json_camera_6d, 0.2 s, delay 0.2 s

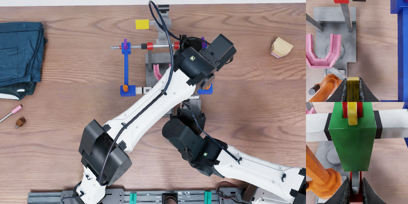R 95 8 808, -4 -68 74, 100 -2 3, 13. L 95 -84 757, -3 -15 99, 100 -3 2, 12. Camera 891, 0 -33 -94
{"right": {"position": [0.095, 0.008, 0.808], "rotation": [0.011, -0.737, -0.676, 0.999, -0.016, 0.034], "gripper": 0.013}, "left": {"position": [0.095, -0.084, 0.757], "rotation": [-0.022, -0.989, -0.146, 0.999, -0.026, 0.024], "gripper": 0.012}}

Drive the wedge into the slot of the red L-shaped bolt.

{"right": {"position": [0.106, 0.015, 0.814], "rotation": [-0.021, -0.644, -0.765, 1.000, -0.009, -0.020], "gripper": 0.007}, "left": {"position": [0.095, -0.073, 0.763], "rotation": [-0.011, -0.990, -0.141, 0.999, -0.017, 0.046], "gripper": 0.006}}
